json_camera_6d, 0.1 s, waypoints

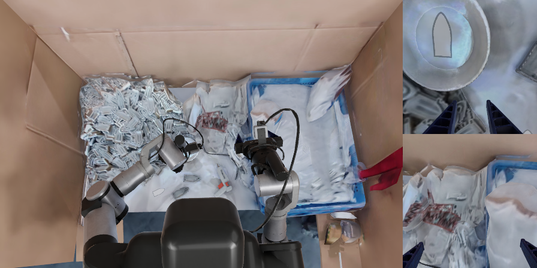R 192 -2 1148, -13 -58 81, 99 -16 5, 103. L -112 117 1339, 5 20 98, 37 91 -20, 34. Camera 1369, -1 -34 -94
{"right": {"position": [0.192, -0.002, 1.148], "rotation": [-0.099, -0.801, -0.590, 0.986, -0.159, 0.050], "gripper": 0.103}, "left": {"position": [-0.112, 0.117, 1.339], "rotation": [0.927, -0.373, 0.025, 0.371, 0.906, -0.203], "gripper": 0.034}}

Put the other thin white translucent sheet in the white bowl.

{"right": {"position": [0.192, -0.002, 1.148], "rotation": [-0.099, -0.801, -0.590, 0.986, -0.159, 0.050], "gripper": 0.103}, "left": {"position": [-0.132, 0.147, 1.334], "rotation": [0.927, -0.374, 0.028, 0.372, 0.904, -0.209], "gripper": 0.033}}
